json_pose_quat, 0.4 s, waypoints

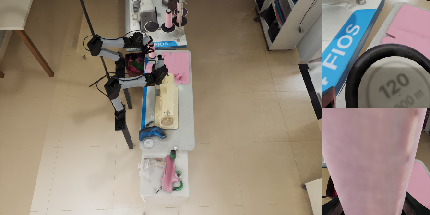R 323 39 271, 14 96 -26, 99 -15 -3, 47. L 268 334 116, 75 29 -60, 36 -93 0, 78. Camera 262 -1008 1647, 3 45 -89, 100 -8 -1
{"right": {"position": [0.323, 0.039, 0.271], "rotation": [0.405, -0.607, -0.512, -0.454], "gripper": 0.047}, "left": {"position": [0.268, 0.334, 0.116], "rotation": [0.080, -0.879, -0.164, -0.440], "gripper": 0.078}}

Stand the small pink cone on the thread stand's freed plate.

{"right": {"gripper": 0.002}, "left": {"position": [0.227, 0.297, 0.167], "rotation": [0.034, -0.894, -0.085, -0.438], "gripper": 0.069}}
